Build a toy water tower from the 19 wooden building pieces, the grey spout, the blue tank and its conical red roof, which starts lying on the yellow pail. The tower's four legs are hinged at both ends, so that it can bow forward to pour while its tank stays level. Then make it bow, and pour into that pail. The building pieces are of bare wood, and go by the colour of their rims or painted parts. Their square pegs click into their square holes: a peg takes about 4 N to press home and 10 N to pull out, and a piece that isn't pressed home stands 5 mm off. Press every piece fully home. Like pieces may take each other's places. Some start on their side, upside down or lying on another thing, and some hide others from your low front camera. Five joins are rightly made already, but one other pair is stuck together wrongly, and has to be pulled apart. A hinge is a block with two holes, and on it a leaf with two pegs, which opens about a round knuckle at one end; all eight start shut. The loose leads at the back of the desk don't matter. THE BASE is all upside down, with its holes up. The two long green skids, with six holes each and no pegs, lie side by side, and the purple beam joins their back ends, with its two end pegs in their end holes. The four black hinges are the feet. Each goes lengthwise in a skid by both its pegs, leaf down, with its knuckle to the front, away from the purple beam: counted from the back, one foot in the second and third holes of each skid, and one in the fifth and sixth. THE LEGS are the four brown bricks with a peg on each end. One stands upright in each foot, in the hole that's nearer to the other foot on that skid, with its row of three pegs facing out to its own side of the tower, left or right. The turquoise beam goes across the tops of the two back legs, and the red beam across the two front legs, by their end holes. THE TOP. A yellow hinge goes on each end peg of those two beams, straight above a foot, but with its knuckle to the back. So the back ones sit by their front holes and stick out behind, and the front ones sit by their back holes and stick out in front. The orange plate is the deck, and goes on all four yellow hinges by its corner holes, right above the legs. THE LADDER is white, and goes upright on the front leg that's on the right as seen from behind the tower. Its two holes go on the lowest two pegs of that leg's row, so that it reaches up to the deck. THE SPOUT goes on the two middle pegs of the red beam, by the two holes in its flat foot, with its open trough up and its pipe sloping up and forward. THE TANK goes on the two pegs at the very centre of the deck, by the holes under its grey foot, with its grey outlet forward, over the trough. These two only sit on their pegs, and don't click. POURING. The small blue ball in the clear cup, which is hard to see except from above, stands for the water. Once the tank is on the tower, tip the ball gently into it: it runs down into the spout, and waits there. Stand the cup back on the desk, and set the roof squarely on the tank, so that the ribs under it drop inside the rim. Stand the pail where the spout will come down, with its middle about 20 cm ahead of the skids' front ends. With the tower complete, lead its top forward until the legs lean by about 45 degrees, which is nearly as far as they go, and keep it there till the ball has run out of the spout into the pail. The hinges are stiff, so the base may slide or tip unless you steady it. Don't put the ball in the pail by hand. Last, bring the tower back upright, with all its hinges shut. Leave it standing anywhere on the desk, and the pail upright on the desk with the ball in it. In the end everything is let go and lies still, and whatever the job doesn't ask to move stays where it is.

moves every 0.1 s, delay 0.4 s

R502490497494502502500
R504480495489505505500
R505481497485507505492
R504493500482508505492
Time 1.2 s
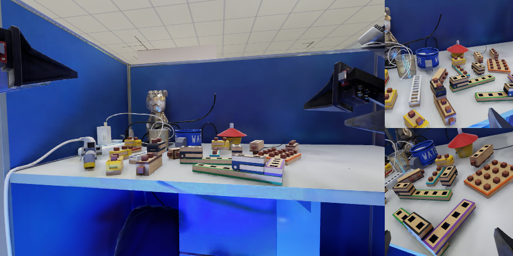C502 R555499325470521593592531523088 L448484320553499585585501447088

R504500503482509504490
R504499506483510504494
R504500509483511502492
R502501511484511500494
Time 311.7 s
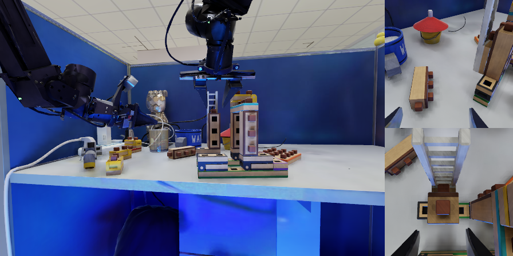C502 R513492364499581558600499502039 L471503374579523557560496420057

R511487488489495509500 L518526519494499509500
R510486488490495509500 L520525517495500508500
R509485487490495510500 L521525517496501506500
R508486487491495511500 L523523516496501505500
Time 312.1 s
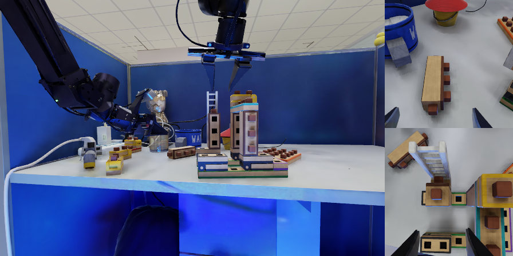C502 R517482361492586551600508503039 L476511385570537560566497425061

R509482485490494514500 L515514507497502503500
R510477483490494516500 L507505499499503501500
R509474481491494518500 L503500496500504499500
R507473480491494519500 L503499497500503498500
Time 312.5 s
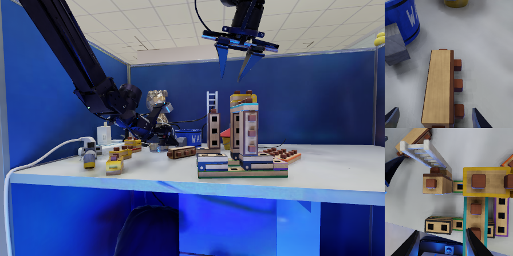C502 R523476358478589540597522504039 L483522395562549561569501428061

R504472481493494519500 L504499496500503498500
R502475482494494518500 L504499496500504498500
R500481484496495514500 L503499497500504498500
R498483487497495513500 L504499496500504498500
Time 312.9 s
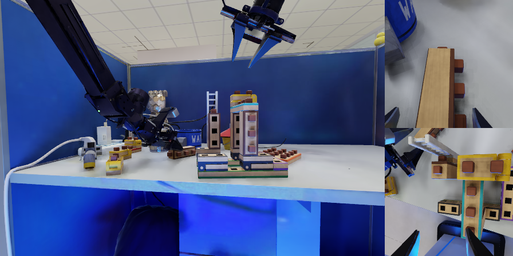C502 R528466354459586530591542503039 L484524396561551560570501428061

R498484489498496511500 L505499496500504498500
R497485490498496511500 L504499496500504498500
R497488491498497509500 L504499496500504498500
R497489491499497508500 L504499496500504498500
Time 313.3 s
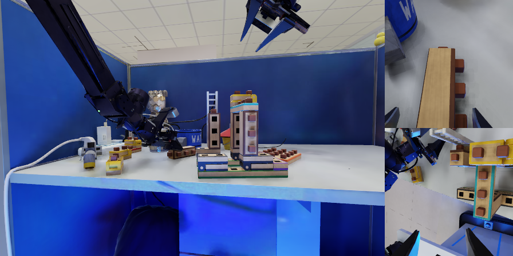C502 R530458350444579525582557503039 L484524396561551560570501428061

R497490492499497507500 L505499496500504498500
R496490492499497511500 L505499496500504498500
R494490492499496515500 L504499496500503498500
R493491493499496515500 L504499497500503498500
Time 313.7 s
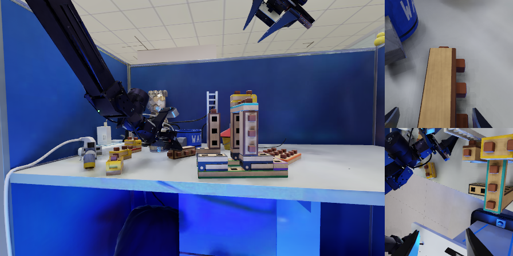C502 R531454349437574523576564503039 L484524396561551561570501428061

R493493495500496510500 L504499497500503499500
R494495496501497506500 L504499497500503499500
R495496496501498504500 L503500497500503499500
R496496497500498503500 L503500497500503499500
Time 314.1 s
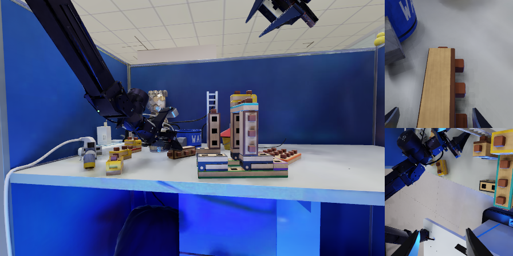C502 R531452347429567522569572503039 L484523396562551560569501428061

R496497497500498503500 L504499497500503498500
R496498497499498503500 L504499497500503498500
R496498497499498503500 L504499497
R496498497499498503500 L503499497
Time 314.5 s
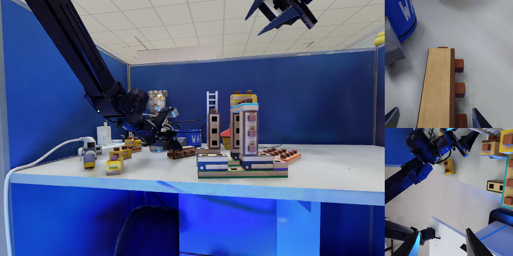C502 R531451347426564522566575504039 L484523396562551560569501428061

R496498497499498503500 L503499497
R496498497499498503500 L504499497
R496498497499498503500 L504499497
R497499497 L503499497
R498499498 L503499497
L503499497
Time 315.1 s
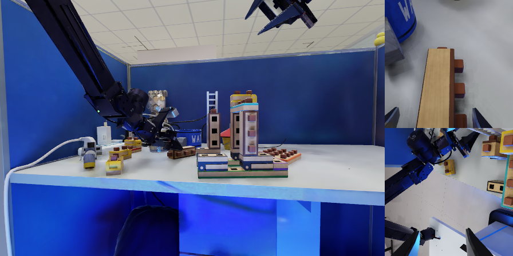C502 R530450347426564522566575504039 L484523396562551560569501428061

L503499497
L504499497
L503500497
L501500498
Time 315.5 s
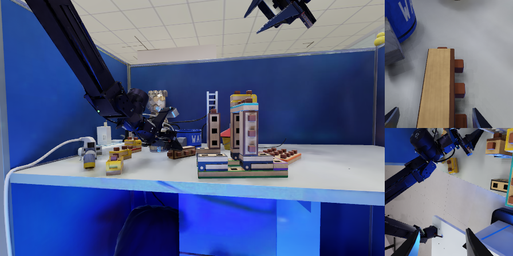C502 R530450346425563521565576505039 L484523396562551560569501428061

L501500498
L501500499
hold
hold
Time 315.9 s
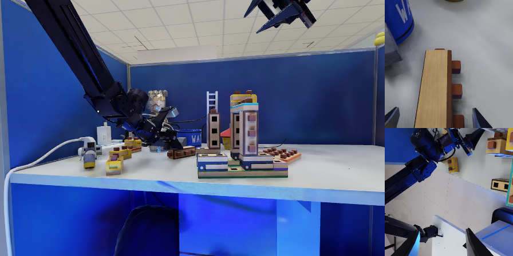C502 R530450346425562520564576505039 L485523395563550559568501427061

hold
L501500499
hold
L509506506
L517512513
L519514514
L516512512
L510509511
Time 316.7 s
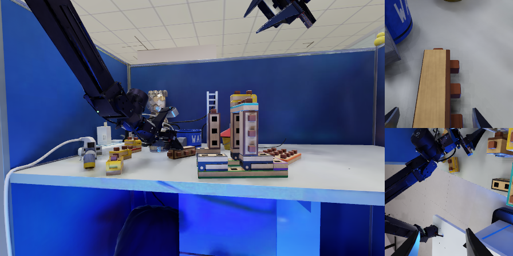C502 R530450346424562520564576505039 L485524396564550559567500426061

L508507509
L504504505
L502502501
L500501500500499500467
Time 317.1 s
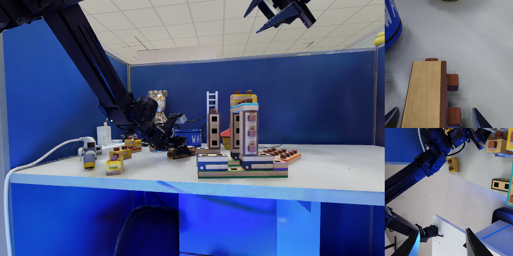C502 R530450346424562520564576505039 L492529401565549558566501425061

L500501501500499500467
L500500501500499500480
L500501500499499500487
L500501500499499500487
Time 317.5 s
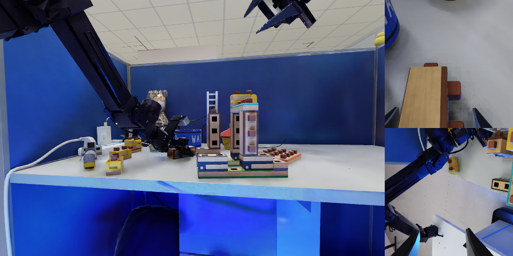C502 R530450346424562520564576505039 L493530402565549558566501425055

L500501500499499500487
L500493500
L500484500
L500478500
L500472501
L500478502
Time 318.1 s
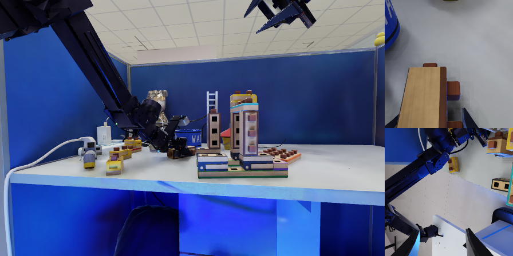C502 R530450346424562520564576505039 L493530402565549558567500425043

L500487501
L500494500
L500494501
L501493501
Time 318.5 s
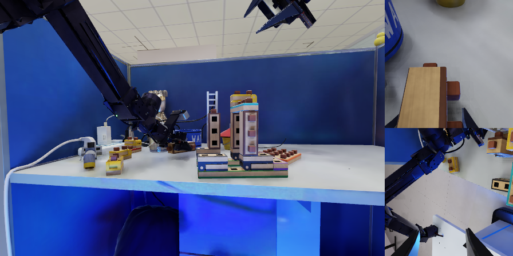C502 R530450346424562520564576505039 L493524402565550558567500425043

L501493501
L500493501
L500493501
L500493501
L500493501
L500493501
L500495501
L501497500
hold
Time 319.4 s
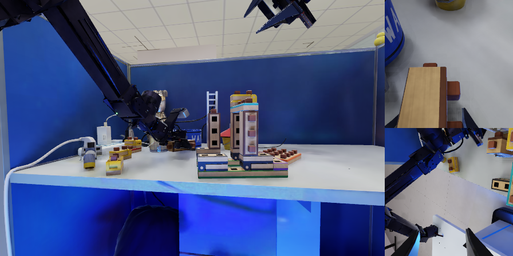C502 R530450346424562520564576505039 L493524402565550557567500425043

hold
hold
hold
hold
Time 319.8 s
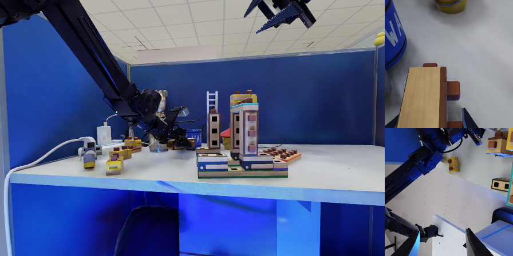C502 R530450346424562520564576505039 L493522402564550558567500426043

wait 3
R489488504500500500505 L501477497502501496490
R478476508500501501505 L503455494503502491490
R472481510500501500510 L504447492505504487490
R472494510498502499508 L504454491505505486490
R474500513498502499500 L503464490504506487490
R473503514 L502464488504506488490
